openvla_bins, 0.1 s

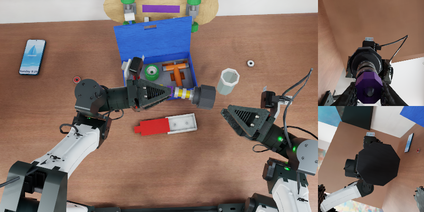R 174 13 653, -85 -52 12, 8 10 99, 90. L 17 -35 668, 99 -13 -4, -6 -18 -98, 24. Camera 891, -1 -37 -93

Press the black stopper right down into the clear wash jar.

126 126 128 127 127 128 254 128 128 128 128 128 128 0
